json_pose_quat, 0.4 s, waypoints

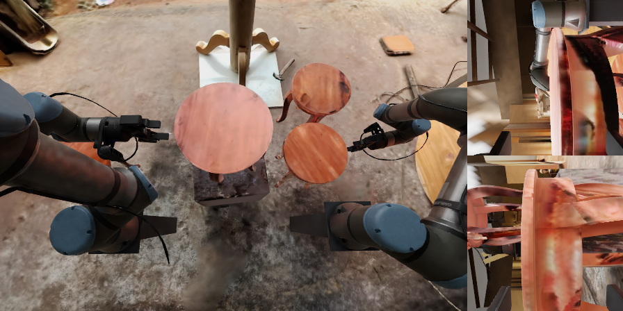R 365 -573 409, -18 98 -1, 0 -1 -100, 87. L 281 208 819, -4 -100 -2, 0 2 -100, 87. Camera 16 6 1428, 29 -1 -96, -1 -100 0
{"right": {"position": [0.365, -0.573, 0.409], "rotation": [0.700, -0.708, -0.065, 0.064], "gripper": 0.087}, "left": {"position": [0.281, 0.208, 0.819], "rotation": [0.012, -0.014, -0.713, 0.701], "gripper": 0.087}}

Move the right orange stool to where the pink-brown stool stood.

{"right": {"position": [0.352, -0.504, 0.412], "rotation": [0.700, -0.708, -0.065, 0.063]}, "left": {"position": [0.282, 0.208, 0.819], "rotation": [0.012, -0.015, -0.713, 0.701], "gripper": 0.088}}
